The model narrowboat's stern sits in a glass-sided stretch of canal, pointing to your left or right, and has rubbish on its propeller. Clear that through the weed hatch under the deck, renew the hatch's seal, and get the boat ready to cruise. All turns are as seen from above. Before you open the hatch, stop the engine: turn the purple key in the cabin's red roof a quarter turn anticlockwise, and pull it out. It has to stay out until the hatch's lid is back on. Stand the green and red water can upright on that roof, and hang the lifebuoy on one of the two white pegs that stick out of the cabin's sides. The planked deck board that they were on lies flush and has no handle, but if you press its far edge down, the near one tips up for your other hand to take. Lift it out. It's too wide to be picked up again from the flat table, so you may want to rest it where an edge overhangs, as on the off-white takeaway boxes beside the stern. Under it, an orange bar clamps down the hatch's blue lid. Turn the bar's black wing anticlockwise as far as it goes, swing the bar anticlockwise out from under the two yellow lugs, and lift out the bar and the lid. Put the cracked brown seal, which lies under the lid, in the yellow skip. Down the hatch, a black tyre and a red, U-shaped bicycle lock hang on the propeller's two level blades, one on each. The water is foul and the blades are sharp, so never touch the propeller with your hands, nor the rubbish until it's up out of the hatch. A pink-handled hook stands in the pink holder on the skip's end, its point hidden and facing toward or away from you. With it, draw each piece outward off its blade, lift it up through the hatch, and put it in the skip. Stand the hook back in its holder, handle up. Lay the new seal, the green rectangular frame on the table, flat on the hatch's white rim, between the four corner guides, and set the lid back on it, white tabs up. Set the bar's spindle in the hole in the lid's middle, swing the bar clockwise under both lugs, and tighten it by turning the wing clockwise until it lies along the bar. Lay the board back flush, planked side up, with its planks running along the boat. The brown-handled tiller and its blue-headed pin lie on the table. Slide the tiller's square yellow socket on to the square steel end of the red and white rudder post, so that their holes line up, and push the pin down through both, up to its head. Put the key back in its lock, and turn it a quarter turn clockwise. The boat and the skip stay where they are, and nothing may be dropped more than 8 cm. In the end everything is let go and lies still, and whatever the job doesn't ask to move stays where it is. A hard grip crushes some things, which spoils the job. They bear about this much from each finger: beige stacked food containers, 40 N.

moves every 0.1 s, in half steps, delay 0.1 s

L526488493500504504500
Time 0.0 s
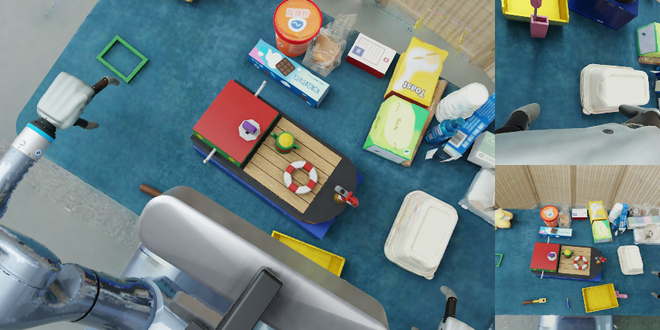C580 R593734212479583552544461581097e574658139 L420732322555584505552462576095e370652272

L554476489501508509500
L557474489501510506500
L555474490501510506494
L560474487501510509494
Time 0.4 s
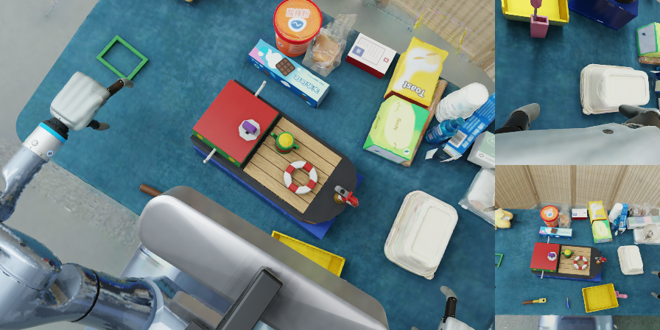C580 R593734212479583552544461581097e574658139 L430728319550586502558464573095e372649274

L565470489501510509500
L540480492500506507500
L541480491501506506500
L554476489501508509500
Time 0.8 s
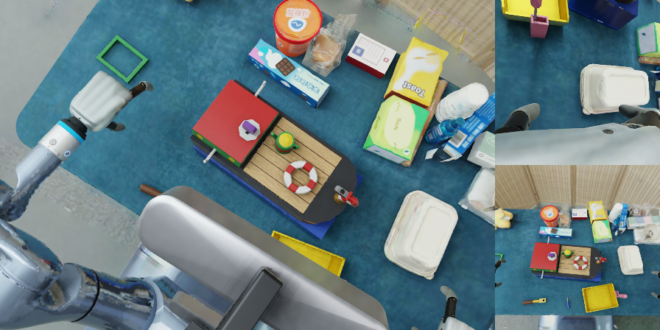C580 R593734212479583552544461581097e574658139 L440723317544590501564467569092e375644277

L569470487500510507500
L541482494500506504500
L541482491502514499493
L554476489504522500493
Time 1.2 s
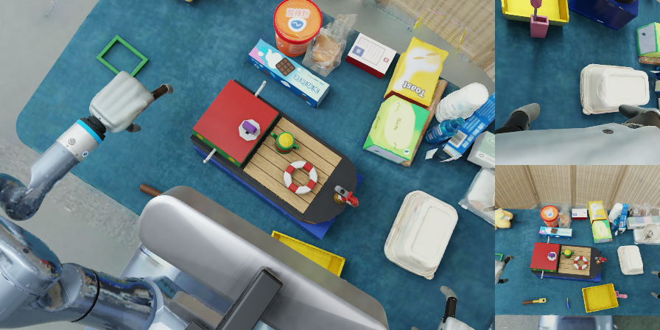C580 R593734212479583552544461581097e574658139 L451718315542591498570469564088e378640281

L568468485505526497500
L566470486502526499500
L566470486500526500500
L564470487500526500500
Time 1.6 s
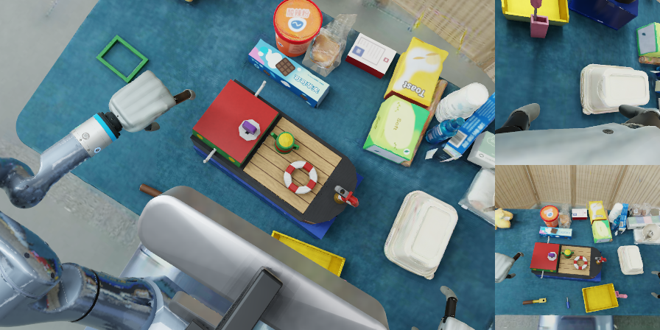C580 R593734212479583552544461581097e574658139 L464712312542590492580467550085e383634284

L563470485495526508494
L564470487494526513494
L555474490495522510500
L554480489491516520500
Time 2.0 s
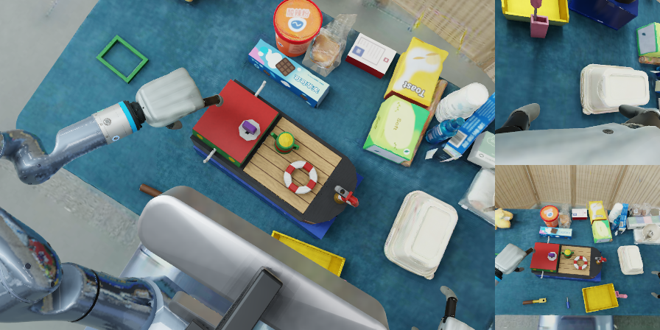C580 R593734212479583552544461581097e574658139 L477706309535592480590474536080e392623285

L563480488490514530500
L547482488494510518500
L544488488496502521495
L556492488496498533495
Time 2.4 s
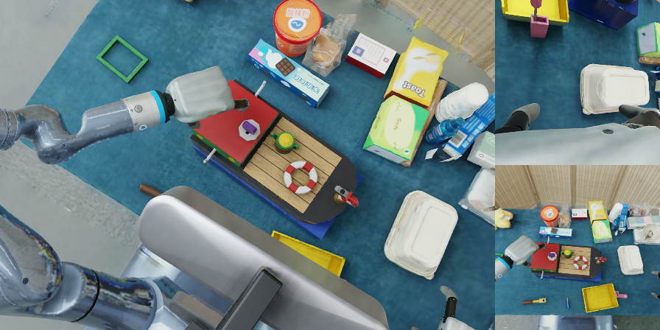C580 R593734212479583552544461581097e574658139 L486704308516596475594493532078e402613283

L548488483495500519500
L548496483504494511500
L556504485514492515500
L572498476512492512500
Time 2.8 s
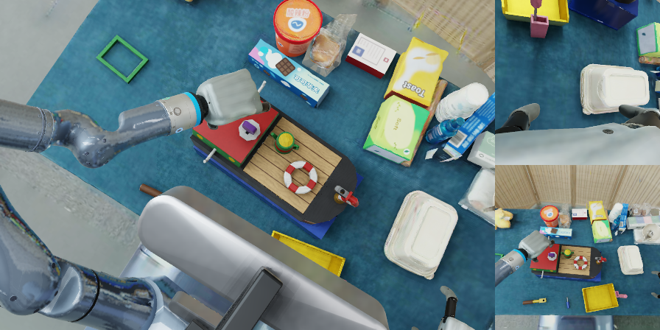C580 R593734212479583552544461581097e574658139 L497703305503598480594504534076e419607283

L568508480515496502494
L562514483519500493494
L548516487517502494500
L539512491514502496500
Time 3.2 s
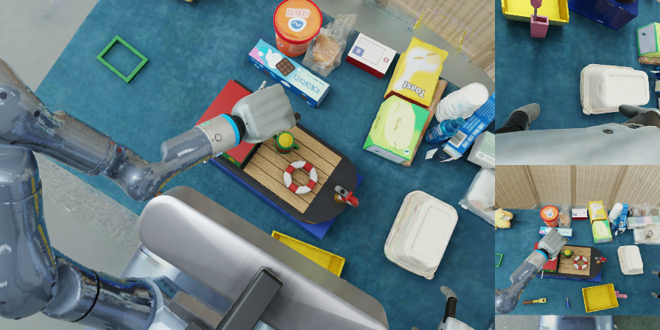C580 R593734212479583552544461581097e574658139 L509705302504600492593499536070e438609283

L534510491506502499500
L527510491501504502500
L522508494
L516508492499502503500
